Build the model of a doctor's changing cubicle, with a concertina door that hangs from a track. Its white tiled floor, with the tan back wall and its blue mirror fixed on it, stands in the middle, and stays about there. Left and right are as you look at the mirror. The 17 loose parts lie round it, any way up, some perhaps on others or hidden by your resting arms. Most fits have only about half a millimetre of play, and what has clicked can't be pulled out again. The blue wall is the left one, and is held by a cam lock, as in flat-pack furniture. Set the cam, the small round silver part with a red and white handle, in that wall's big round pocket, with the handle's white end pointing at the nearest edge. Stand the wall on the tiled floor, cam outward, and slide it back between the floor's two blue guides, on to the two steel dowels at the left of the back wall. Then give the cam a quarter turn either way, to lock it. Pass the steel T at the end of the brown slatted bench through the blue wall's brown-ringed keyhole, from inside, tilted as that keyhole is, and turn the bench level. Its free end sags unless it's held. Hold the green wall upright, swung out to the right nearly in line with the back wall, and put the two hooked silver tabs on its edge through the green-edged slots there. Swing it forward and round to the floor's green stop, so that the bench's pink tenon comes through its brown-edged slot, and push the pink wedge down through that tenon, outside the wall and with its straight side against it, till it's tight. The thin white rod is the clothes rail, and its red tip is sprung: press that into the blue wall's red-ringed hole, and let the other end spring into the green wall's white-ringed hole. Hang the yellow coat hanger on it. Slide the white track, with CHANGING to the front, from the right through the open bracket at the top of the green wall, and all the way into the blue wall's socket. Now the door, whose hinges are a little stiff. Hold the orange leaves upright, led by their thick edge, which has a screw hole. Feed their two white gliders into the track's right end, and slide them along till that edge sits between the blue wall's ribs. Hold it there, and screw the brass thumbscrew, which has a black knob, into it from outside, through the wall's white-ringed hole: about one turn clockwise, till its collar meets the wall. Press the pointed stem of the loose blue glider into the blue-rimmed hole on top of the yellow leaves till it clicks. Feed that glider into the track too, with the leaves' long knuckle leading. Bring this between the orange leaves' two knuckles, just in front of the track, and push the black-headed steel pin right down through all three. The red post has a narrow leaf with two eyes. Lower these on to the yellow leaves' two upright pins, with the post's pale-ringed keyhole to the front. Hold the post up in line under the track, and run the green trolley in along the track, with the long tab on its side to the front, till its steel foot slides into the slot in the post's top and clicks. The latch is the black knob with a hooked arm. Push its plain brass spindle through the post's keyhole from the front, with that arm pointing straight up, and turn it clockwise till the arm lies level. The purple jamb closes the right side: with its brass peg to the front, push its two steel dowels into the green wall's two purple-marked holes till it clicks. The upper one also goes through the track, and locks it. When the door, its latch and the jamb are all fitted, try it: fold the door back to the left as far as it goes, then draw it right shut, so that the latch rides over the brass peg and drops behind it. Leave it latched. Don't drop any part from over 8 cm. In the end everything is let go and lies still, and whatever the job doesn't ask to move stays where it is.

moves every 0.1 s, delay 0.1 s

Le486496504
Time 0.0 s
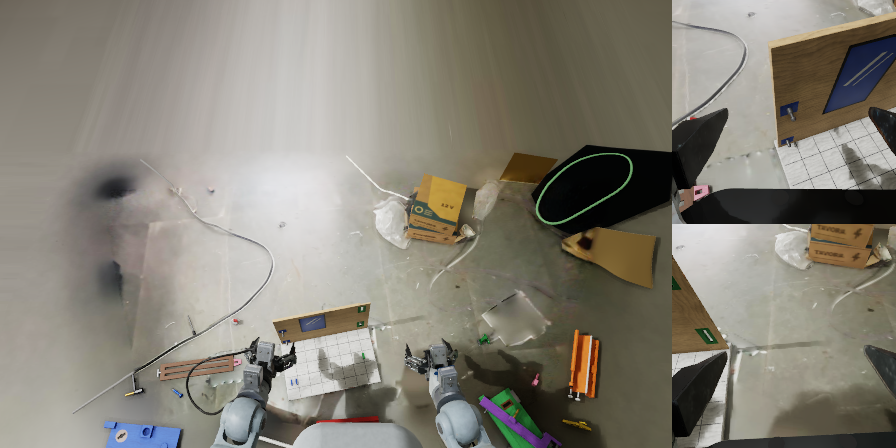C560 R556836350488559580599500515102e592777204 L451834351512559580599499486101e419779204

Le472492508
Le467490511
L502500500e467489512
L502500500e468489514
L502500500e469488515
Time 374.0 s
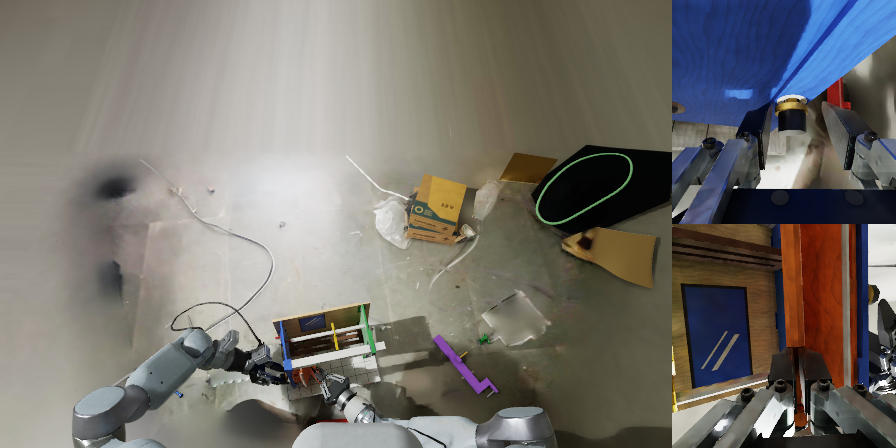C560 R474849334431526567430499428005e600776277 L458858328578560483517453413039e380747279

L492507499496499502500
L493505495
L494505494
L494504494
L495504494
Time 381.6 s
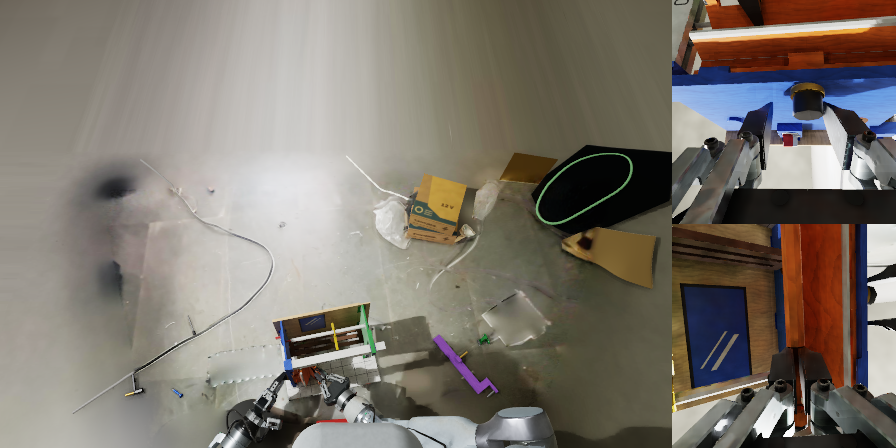C560 R474849334430526567430499428005e600776277 L456857331556491583501599510038e394775255

hold
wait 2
L500503500491500498500
L500503500483500496500
L502498499481500495500e471473493
L506497499481500494500e475474494
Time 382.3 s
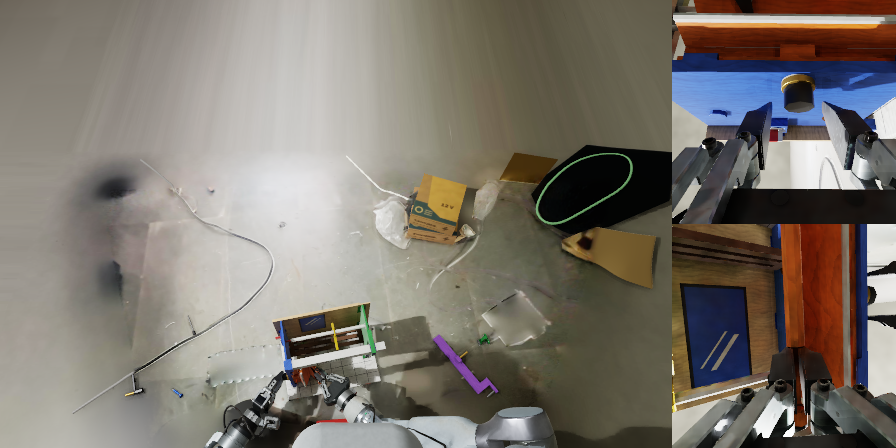C560 R474849334430526567430499428005e600776277 L454859331555507583502600491039e388768254

L505496500481500493500
L504498499481501494500
L504497500482501494500
L505497499481500494500
L505497499481500494500
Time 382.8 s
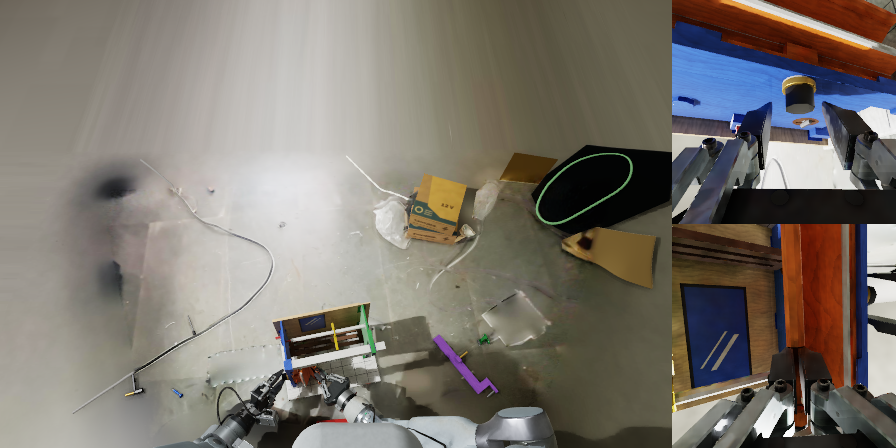C560 R474849334430526567430499428005e600776277 L454860331556531577510589457039e377755254

L505497499482501494500
L504497500482501495500
L502497502481500495500
L503496502482500495500
L504496501482501495500
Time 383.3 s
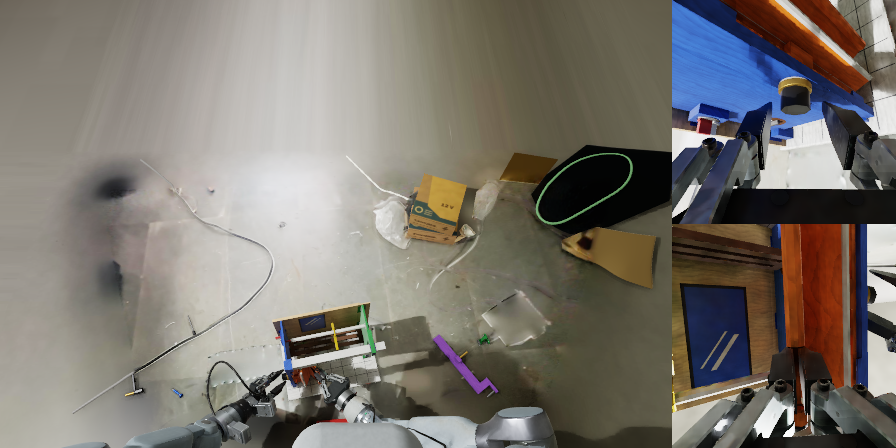C560 R474849334430526567430499428005e600776277 L455860330560552562516567428039e372745256

L503497501482501495500
L502497502482500495500
L502497502482500495500
L502497502482501495500
L501497503482501495500
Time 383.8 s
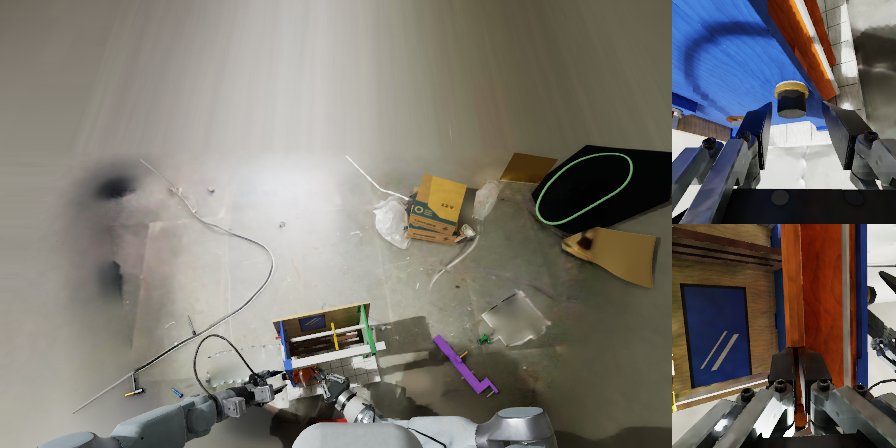C560 R474849334430526567430499428005e600776277 L456860328565565540520536409039e370740259

L499498504483500495500
L499500503482500496500
L498501503482500496500
L498500505482500496500
L497501503482500497500
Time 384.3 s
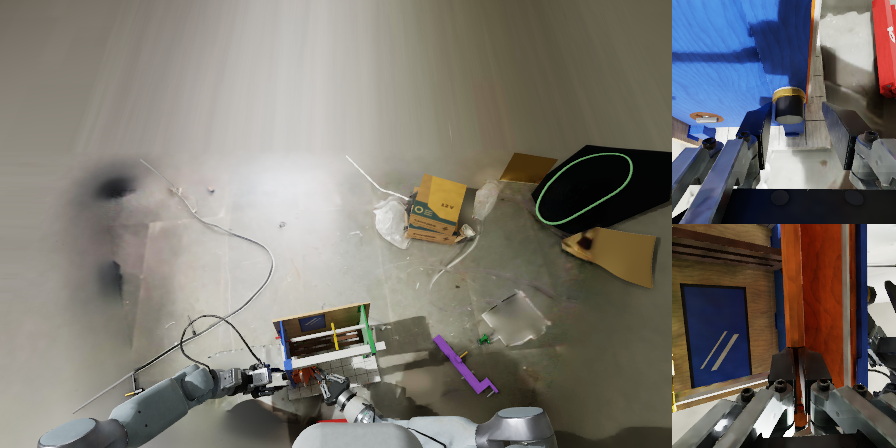C560 R474849334430526567430499428005e600776277 L457860327570569515520501402039e372741265

L498500504482500496500
L498500504482499496500
L497502504482499496500
L497501503482500496500
L496502503481500497500
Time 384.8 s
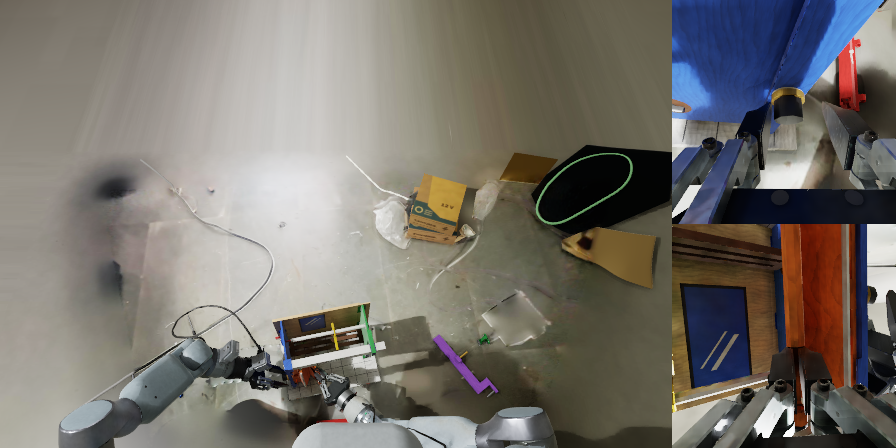C560 R474849334430526567430499428005e600776277 L457860327575565491518466408039e377747273

L497502503481499497500
L497503503490499498500
L495503503
L497501500
hold
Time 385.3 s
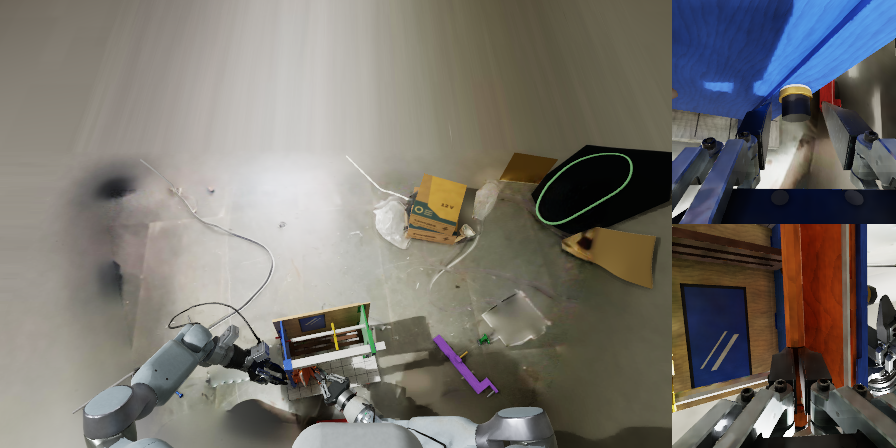C560 R474849334430526567430499428005e600776277 L456860327577561481518451415039e383751280

hold
L498502500499500501494
L497503500499499502494
L498502500499499501462
L499501499500500500465
L500501499500500500477
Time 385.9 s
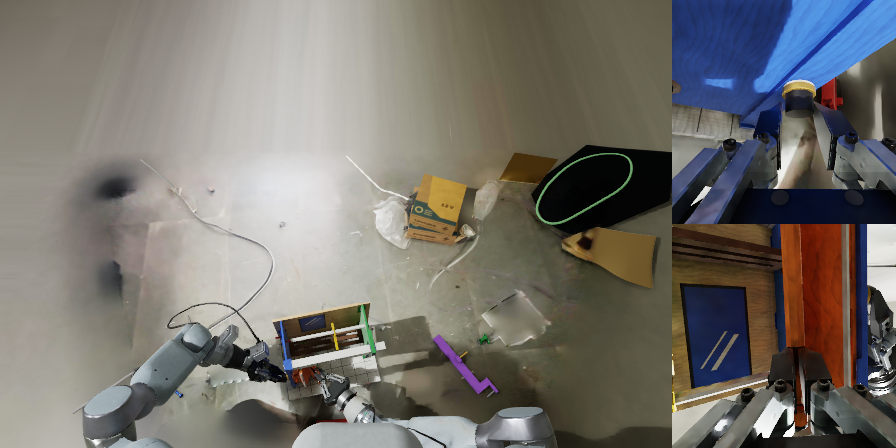C560 R474849334430526567430499428005e600776277 L456860328576562481519451415019e382751279

L500501499500500500481
L500501499500500500481
L500501499500500500481
L501501500505500502490
L502501501510500503490
L503501501515500504490
L502501501518500504490
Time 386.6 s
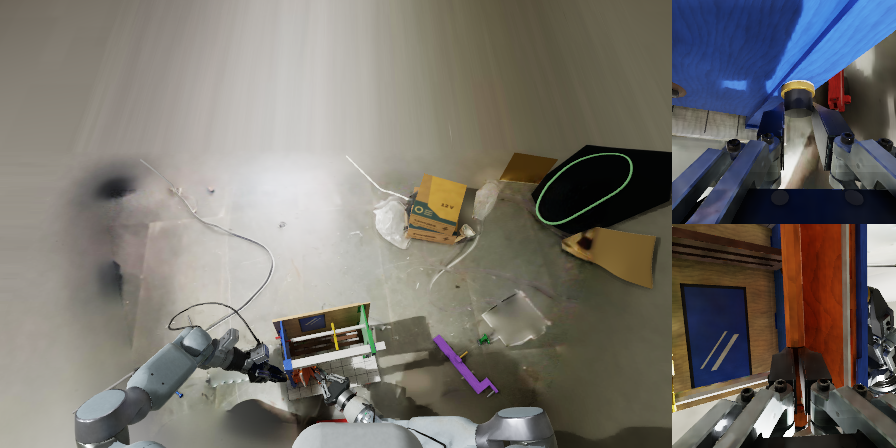C560 R474849334430526567430499428005e600776277 L456861328574566489520463409020e379748275

L502500501519500504490
L502500501518500504490
L502500501518500505490
L501500501519500505490
L502500501519499504490
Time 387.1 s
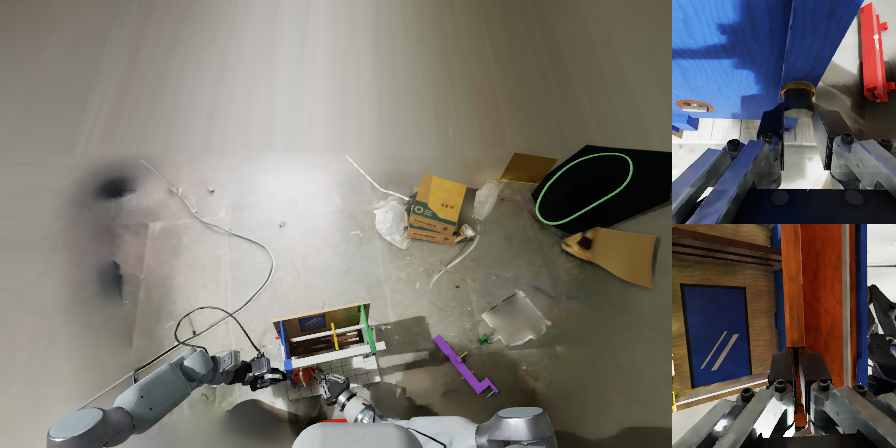C560 R474849334430526567430499428005e600776277 L456861329569571513521498402020e373742266

L502500501518499504490
L501500501518499504490
L501500501518500504490
L501499501518500504490
L501499502518499504490
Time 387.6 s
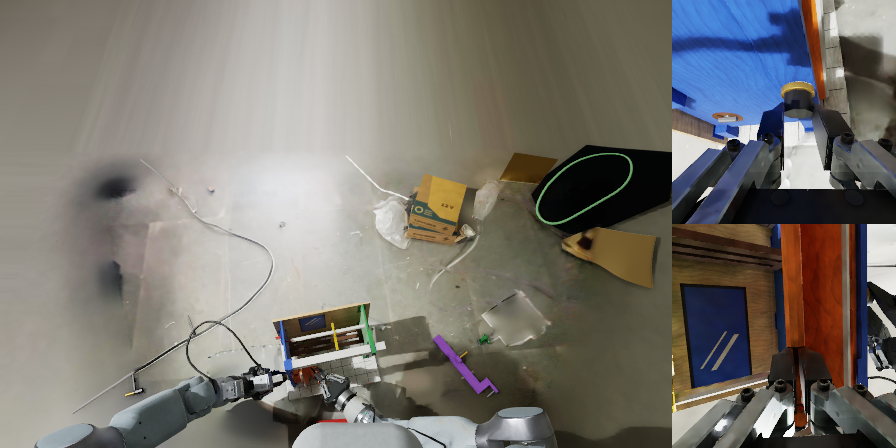C560 R474849334430526567430499428005e600776277 L456860329564567537519532407020e370740260

L501499501518499504490
L501499501518500504490
L501499502518500504490
L500499502518499504490
L500499502519499504490
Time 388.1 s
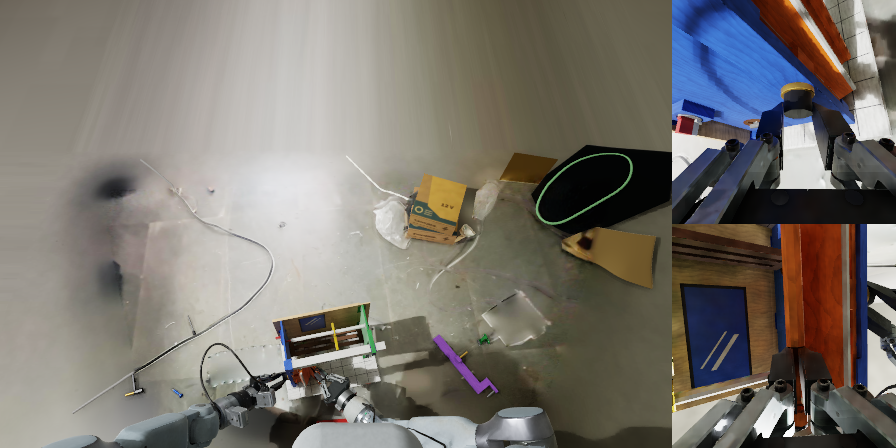C560 R474849334430526567430499428005e600776277 L456860330560555558516562423021e371743257

L500499502519499504490
L500499502518500504490
L500499502518500504490
L500499503519499504490
L500499503519499504490
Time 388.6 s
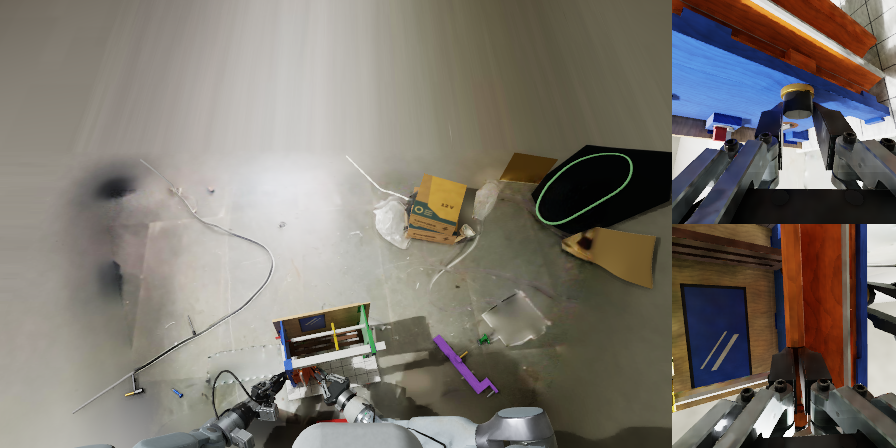C560 R474849334430526567430499428005e600776277 L456859330557537574511585449021e375752255

L500498503519500504490
L500498503519500505490
L500498503519499505490
L500498503519499504490
L500497503519500504490
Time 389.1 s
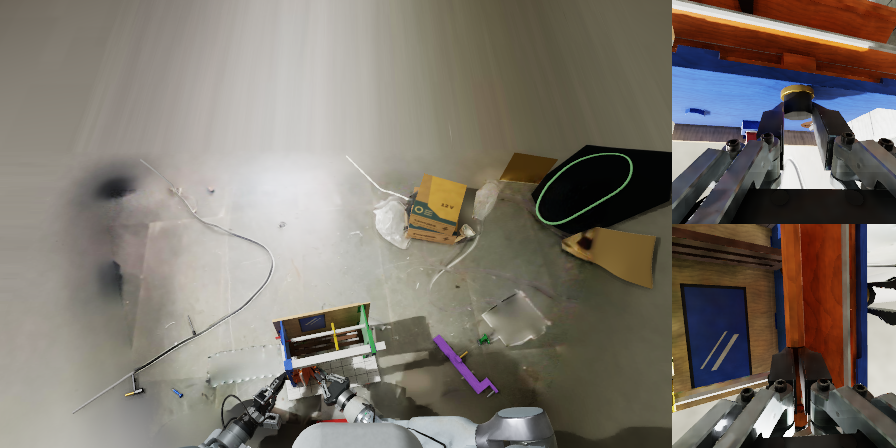C560 R474849334430526567430499428005e600776277 L456859330555514582504598480020e383763254

L499497503519500504490
L499498503512500503490
L499498503505500501490
L500498503
L500498503
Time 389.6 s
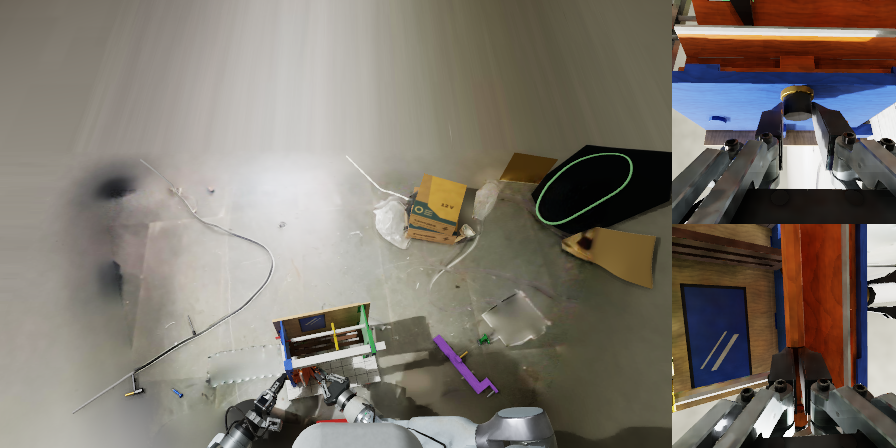C560 R474849334430526567430499428005e600776277 L456858330555502583501600497021e389770253

L500498503
L500498503
L500498503
L500498503
L500498503
L500498503
L500498503
L500498503
L500498503
L500497502501500499514
L499496502501500498512
L499496502501500499516
L499499500500500500508
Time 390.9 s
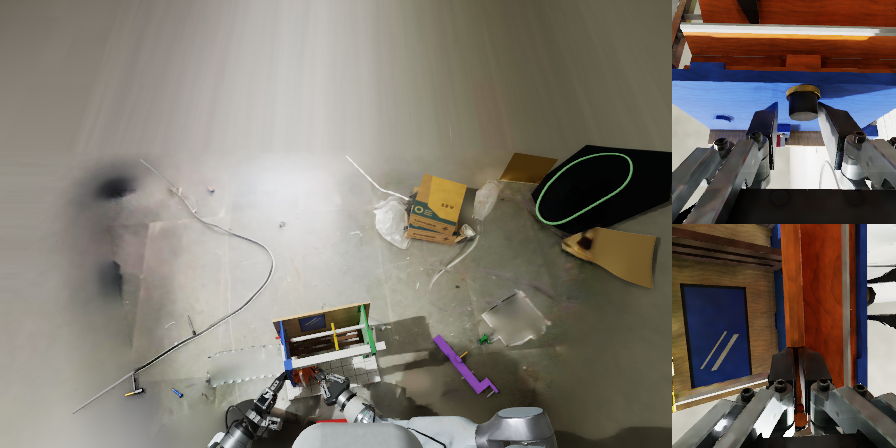C560 R474849334430526567430499428005e600776277 L456857331555500583503600498033e389771253

hold
L500501498
L500501498
L500502498
L500503498491500498500
L500504498483500497500
L501499498481501495500
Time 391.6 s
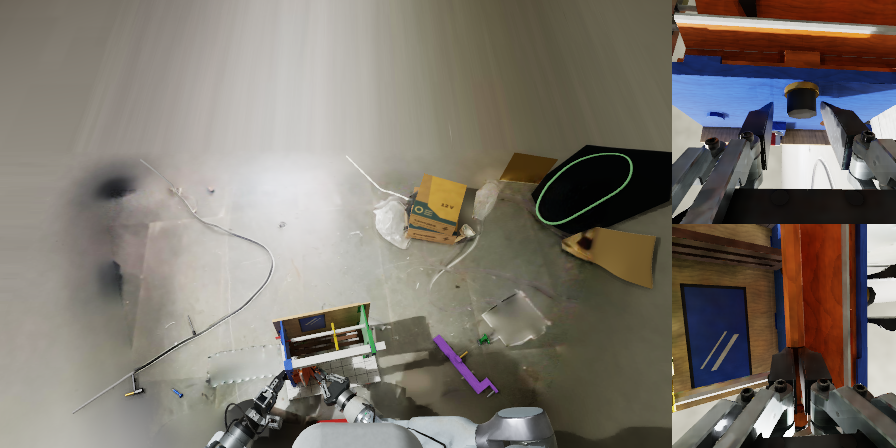C560 R474849334430526567430499428005e600776277 L455859331555510583504599486036e386767253

L505498498481501494500
L505499497481501494500
L505499497481501495500
L504499497481501495500
L504498498482501494500
